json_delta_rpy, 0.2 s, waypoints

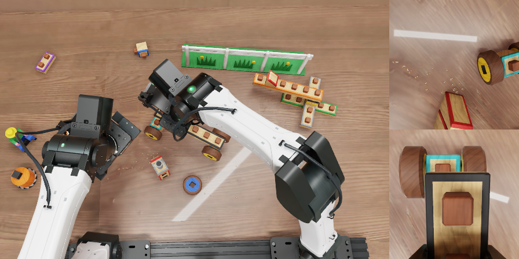R 328 85 113, 18 26 -95, 88 -48 3, 31. L 248 216 164, 36 -4 -93, 70 -65 30, 93. Camera 20 38 903, 33 -1 -94, -2 -100 0

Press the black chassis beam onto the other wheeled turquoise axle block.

{"right": {"position": {"x": -4.0, "y": -1.9, "z": -24.0}, "rotation": {"roll": -0.6, "pitch": 1.4, "yaw": -0.2}, "grip": 0.00}, "left": {"position": {"x": 0.1, "y": 0.3, "z": -0.4}, "rotation": {"roll": 0.0, "pitch": -0.3, "yaw": 0.3}}}
